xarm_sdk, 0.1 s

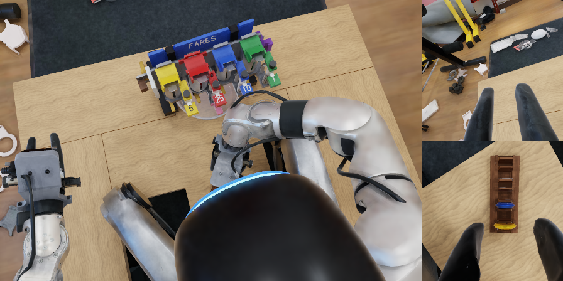R 199 -35 227, -29 25 -92, 65 76 1, 44. L 329 244 425, 96 -10 -26, -20 -90 -39, 20. Camera 118 34 942, 21 -9 -97, -38 -92 0
right.set_servo_cartesian([198.7, -35.4, 226.7, 179.7, -22.4, 139.9])
right.set_gripper_position(436)
left.set_servo_cartesian([329.1, 244.3, 425.5, -123.6, -61.7, -65.6])
left.set_gripper_position(204)

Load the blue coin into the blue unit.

right.set_servo_cartesian([194.2, -32.0, 221.6, 179.7, -23.0, 139.6])
right.set_gripper_position(438)
left.set_servo_cartesian([329.0, 244.3, 425.5, -123.7, -61.8, -65.5])
left.set_gripper_position(210)
